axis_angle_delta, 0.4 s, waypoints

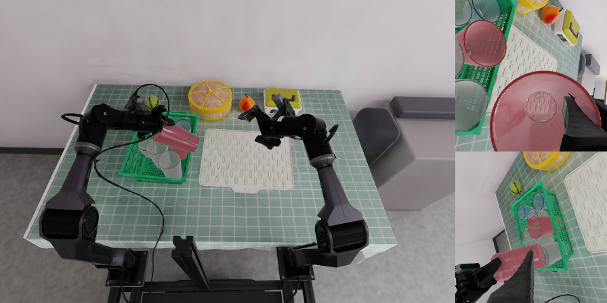R 348 -129 326, 53 57 -62, -28 -57 -77, 96. L 375 138 313, 46 -64 -62, 16 -62 76, 12. Camera -147 -25 926, 56 -4 -83, -3 -100 3

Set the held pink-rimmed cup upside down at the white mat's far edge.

right position: 1.7 2.2 0.3; rotation: 0.89 0.31 -0.32 18.2; gripper: 9.5
left position: 3.1 -5.1 2.0; rotation: -0.92 0.37 0.13 17.2; gripper: 0.0
